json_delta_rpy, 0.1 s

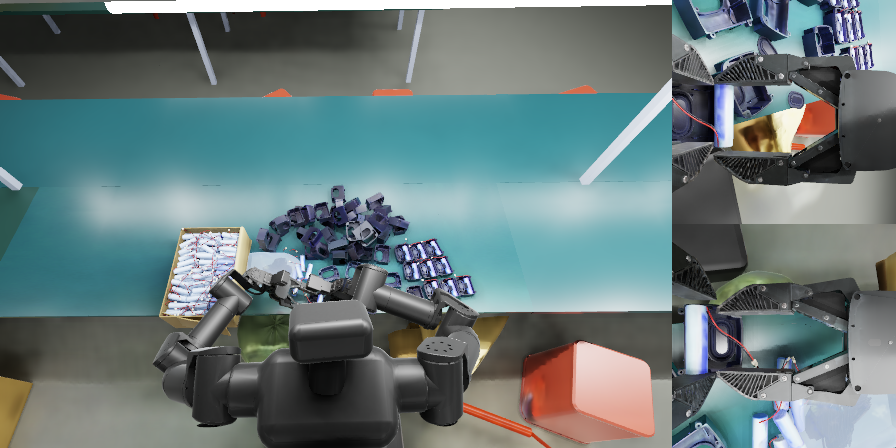R 338 50 55, 10 48 -87, 98 -20 0, 68. L 342 75 51, -16 -80 -57, -98 20 0, 55. Camera -93 -23 1317, 52 0 -86, -1 -100 -1

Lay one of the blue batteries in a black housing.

{"right": {"position": {"x": -0.1, "y": -0.1, "z": -0.3}, "grip": 0.52}, "left": {"position": {"x": 0.0, "y": 0.0, "z": -2.3}, "grip": 0.50}}
